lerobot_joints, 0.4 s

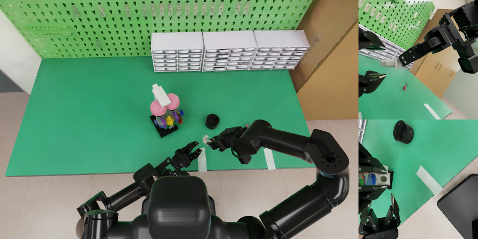R joints -128 -51 146 -120 71 -29 0, 412 -162 227, 24 44 -87, -74 66 13, 22. L joints -10 32 -57 -112 -33 7 3, 397 -95 201, 62 -78 -2, -42 -31 -85, 46. Camera 28 -7 1248, 45 0 -89, 0 -100 0
{"right_j1.pos": -128.4, "right_j2.pos": -51.0, "right_j3.pos": 146.3, "right_j4.pos": -119.6, "right_j5.pos": 70.8, "right_j6.pos": -28.9, "right_j7.pos": -0.5, "right_grip.pos": 20, "left_j1.pos": -9.6, "left_j2.pos": 32.2, "left_j3.pos": -56.8, "left_j4.pos": -111.5, "left_j5.pos": -32.7, "left_j6.pos": 6.8, "left_j7.pos": 3.4, "left_grip.pos": 43}

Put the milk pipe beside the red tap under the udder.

{"right_j1.pos": -128.5, "right_j2.pos": -50.9, "right_j3.pos": 146.2, "right_j4.pos": -119.7, "right_j5.pos": 70.9, "right_j6.pos": -28.8, "right_j7.pos": -0.4, "right_grip.pos": 9, "left_j1.pos": -11.9, "left_j2.pos": 28.0, "left_j3.pos": -57.6, "left_j4.pos": -106.8, "left_j5.pos": -32.3, "left_j6.pos": 5.7, "left_j7.pos": 3.4, "left_grip.pos": 42}
